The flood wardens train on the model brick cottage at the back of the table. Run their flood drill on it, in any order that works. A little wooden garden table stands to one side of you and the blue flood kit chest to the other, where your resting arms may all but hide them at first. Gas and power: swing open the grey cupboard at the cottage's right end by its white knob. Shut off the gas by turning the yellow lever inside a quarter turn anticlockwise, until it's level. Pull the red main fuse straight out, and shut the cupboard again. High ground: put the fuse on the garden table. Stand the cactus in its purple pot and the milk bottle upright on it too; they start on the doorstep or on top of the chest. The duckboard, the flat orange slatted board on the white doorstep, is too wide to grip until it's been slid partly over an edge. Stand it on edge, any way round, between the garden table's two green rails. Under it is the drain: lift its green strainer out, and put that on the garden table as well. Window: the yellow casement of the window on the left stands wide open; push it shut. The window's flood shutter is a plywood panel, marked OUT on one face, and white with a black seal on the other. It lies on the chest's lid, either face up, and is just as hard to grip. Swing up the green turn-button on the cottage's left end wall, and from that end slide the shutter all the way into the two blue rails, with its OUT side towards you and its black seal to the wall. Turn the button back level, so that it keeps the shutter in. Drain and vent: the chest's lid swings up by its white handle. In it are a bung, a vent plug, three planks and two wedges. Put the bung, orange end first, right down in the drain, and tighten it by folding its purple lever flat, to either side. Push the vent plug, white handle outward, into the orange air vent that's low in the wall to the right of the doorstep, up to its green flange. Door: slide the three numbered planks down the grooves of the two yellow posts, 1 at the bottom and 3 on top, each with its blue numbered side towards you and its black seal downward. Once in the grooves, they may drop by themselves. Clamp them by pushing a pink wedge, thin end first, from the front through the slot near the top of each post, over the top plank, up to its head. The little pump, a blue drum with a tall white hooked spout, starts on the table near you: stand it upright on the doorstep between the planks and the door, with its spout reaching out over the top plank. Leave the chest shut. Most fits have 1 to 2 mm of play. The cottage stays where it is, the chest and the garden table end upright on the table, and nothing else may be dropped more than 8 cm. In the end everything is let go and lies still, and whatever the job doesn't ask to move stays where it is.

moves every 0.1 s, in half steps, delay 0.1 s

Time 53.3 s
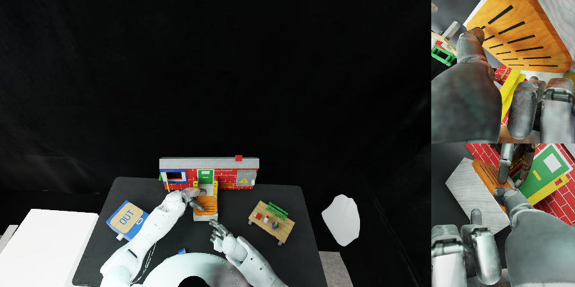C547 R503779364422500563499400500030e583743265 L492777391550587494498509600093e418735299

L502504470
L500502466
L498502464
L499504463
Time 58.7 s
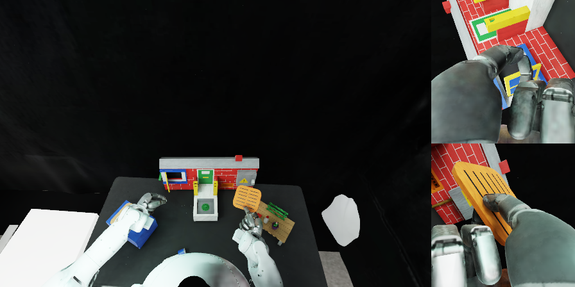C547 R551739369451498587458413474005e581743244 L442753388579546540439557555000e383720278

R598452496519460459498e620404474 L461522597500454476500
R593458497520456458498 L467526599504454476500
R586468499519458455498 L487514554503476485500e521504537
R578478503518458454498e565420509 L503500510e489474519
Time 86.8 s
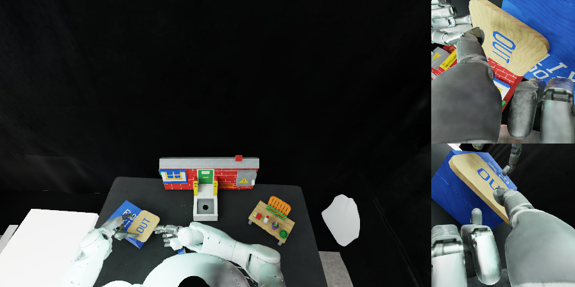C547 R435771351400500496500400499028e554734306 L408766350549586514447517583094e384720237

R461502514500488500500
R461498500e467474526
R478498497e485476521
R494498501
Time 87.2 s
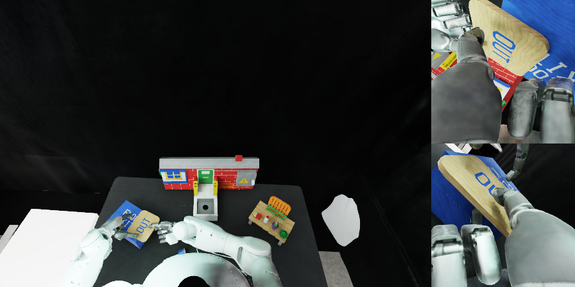C547 R428771353400500491500400499028e547730311 L408766350549586514447517583094e384720237

hold
hold
R500500500499500502471
R500500500499500502471
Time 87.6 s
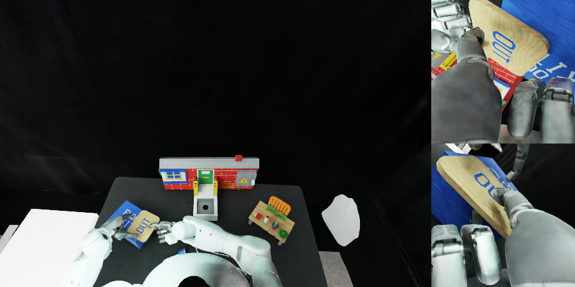C547 R428771353400500491500400499005e547729311 L408766350549586514447517583094e384720237

hold
hold
hold
hold
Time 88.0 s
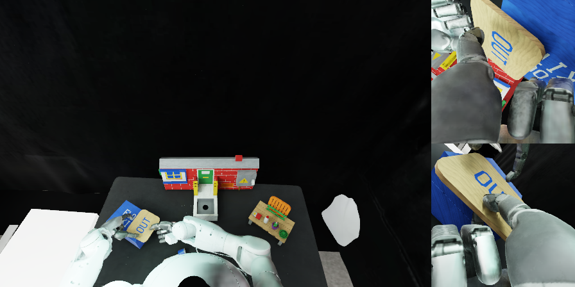C547 R428771353400500491500400499004e548729311 L408766350549586514447517583094e383720239

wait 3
R514472500510506500498 L501470516492504494460
R526442501520510502498 L504438529485508487460
R542448520538518509498 L506426565473514476462
R554462535553524515498e556508483 L508428593461520465477
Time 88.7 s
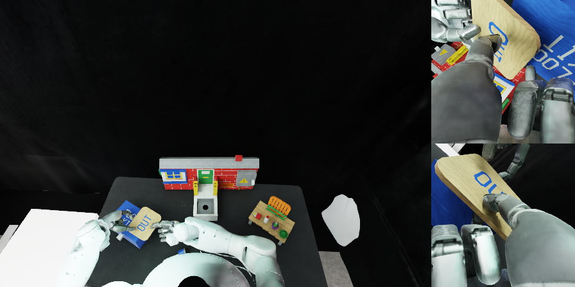C547 R434762355400497499503402482004e553730310 L409756357560580498456536582037e380718252

R542476544556524517498e531512483 L507420602459522464494
R529482552556524517498 L507418605458522463500e522462691
R515486555556522517498 L508442572473514476500e515460625
R506486558556522517498 L504462537490508490500e502464560
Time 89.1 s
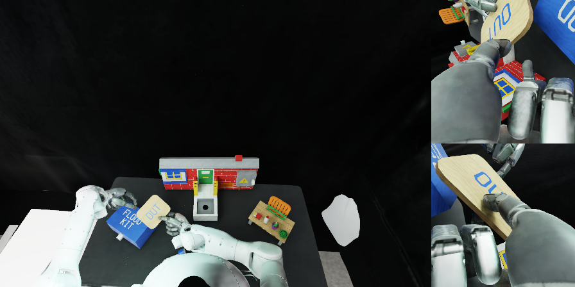C547 R441757366403480513508420440004e557733306 L411744374574560470477564573028e378713279

R501492530531512512498 L499486509
R498498503505502503498
hold
hold
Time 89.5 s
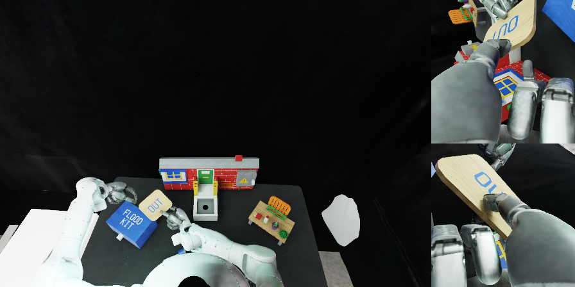C547 R441756370405474515508429430004e552735305 L411742375574560470478564574028e379710284

hold
L519520497507504497500
L540538491511510495500
L541538487505508496500
L534528487e486484488
L517514493e484476491
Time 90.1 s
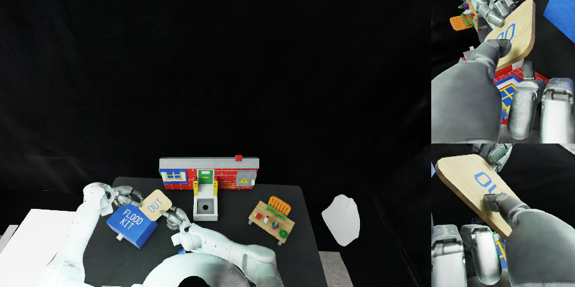C547 R441756370405474515508429430004e552735305 L419750373574560469483561578028e379712283

hold
hold
hold
L500500500501500498471
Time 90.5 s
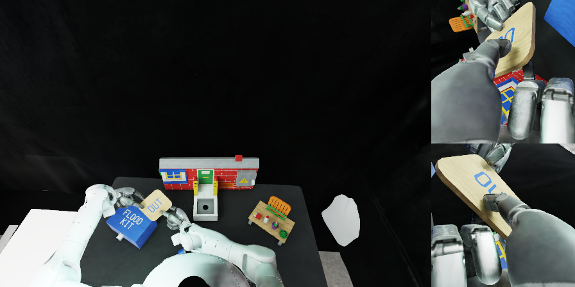C547 R441756370405474515508429430004e552735305 L419750373574560469483561578028e377710282

L500500500501500498471
hold
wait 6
R500500500500500500536
R500500500500500500536
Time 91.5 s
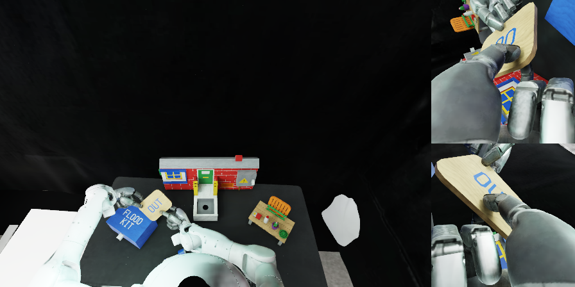C547 R441756370405474515508429430016e552735305 L419750373574560469483560578005e377710282

R500500500500500500521
hold
hold
hold
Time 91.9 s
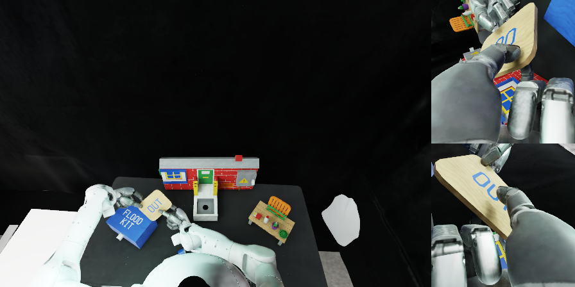C547 R441756370405474515508429430036e554735304 L419750373574560469483560578005e377710282

hold
R523506494
R547512492
R556518493
R555518492
R532512496
